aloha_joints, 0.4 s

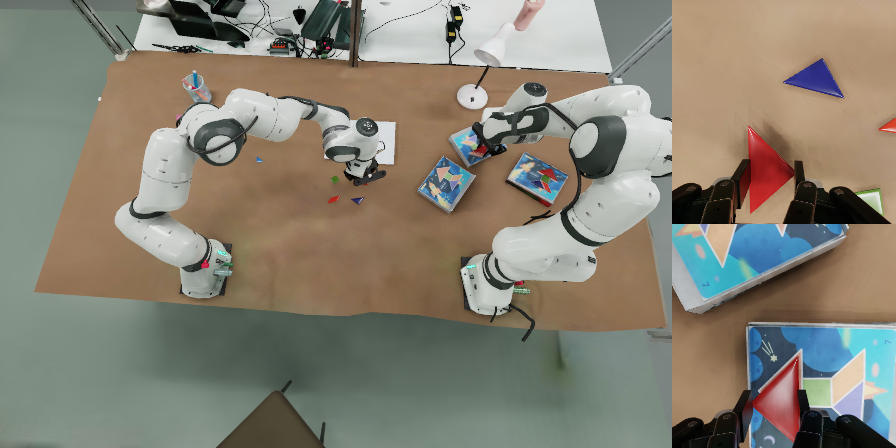R joints -14 15 11 -137 -7 152 -118, 503 -547 58, -1 0 -100, 85 52 0, 40. L joints -28 48 -36 -96 36 132 77, 361 -43 30, 0 0 -100, -42 91 0, 40. Camera -209 18 1172, 31 2 -95, 6 -100 0
[-0.497, 0.841, -0.623, -1.668, 0.632, 2.306, 1.340, 0.46, -0.236, 0.261, 0.189, -2.392, -0.128, 2.645, -2.056, 0.46]

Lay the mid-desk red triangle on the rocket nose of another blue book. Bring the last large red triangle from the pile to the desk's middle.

[-0.499, 0.859, -0.619, -1.663, 0.643, 2.315, 1.335, 0.00, -0.188, 0.317, 0.162, -2.307, -0.200, 2.540, -1.980, 0.00]
